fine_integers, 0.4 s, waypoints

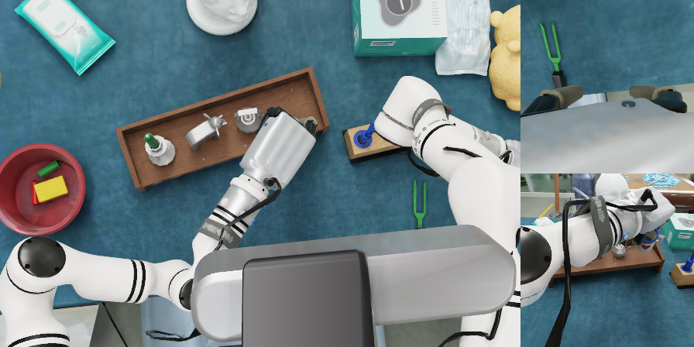R 284 -444 151, -20 5 -98, -17 -99 -2, 46, tips -6 65 132, -6 134 139, -13 89 82, -31 89 77, -50 95 73. L 410 -88 177, 44 -13 -89, 58 -72 39, 51, tips -6 58 131, -5 130 138, 6 83 82, 24 84 76, 43 90 74. Camera 210 -16 1111, 15 -2 -99, -12 -99 0
28427,-44363,15116,-30787,2548,3203,4650,-600,6494,13223,-581,13362,13874,-1349,8861,8246,-3090,8904,7708,-4957,9474,7349,41049,-8773,17677,26157,10018,5338,5074,-628,5755,13094,-520,12982,13824,634,8340,8158,2430,8412,7635,4299,8995,7408

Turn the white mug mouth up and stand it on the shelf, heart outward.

28381,-44553,15165,-30832,2621,3190,4389,-600,6490,13224,-581,13365,13875,-1350,8860,8250,-3090,8904,7708,-4957,9474,7348,46863,-9972,16679,26236,15022,315,0,-628,5740,13095,-520,12976,13823,634,8340,8158,2432,8411,7646,4297,8995,7401
